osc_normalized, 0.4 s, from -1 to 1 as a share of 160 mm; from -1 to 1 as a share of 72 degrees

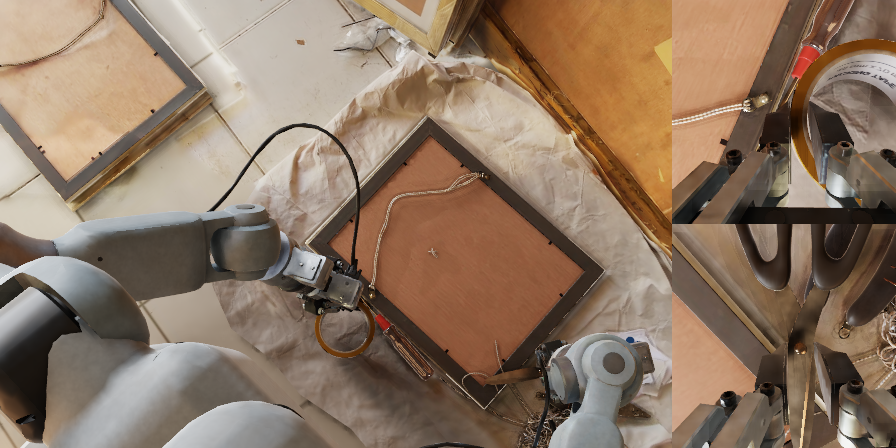R 362 -199 43, -1 0 -100, -57 -82 1, 18. L 235 92 54, 21 -54 -82, -92 -38 1, 12. Camera 137 47 1329, 13 13 -98, 69 -72 0

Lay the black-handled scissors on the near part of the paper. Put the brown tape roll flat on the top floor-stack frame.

[-0.002, -0.001, 0.189, 0.001, -0.002, 0.000, 1.00, 0.004, -0.001, 0.191, -0.001, -0.001, 0.000, 1.00]
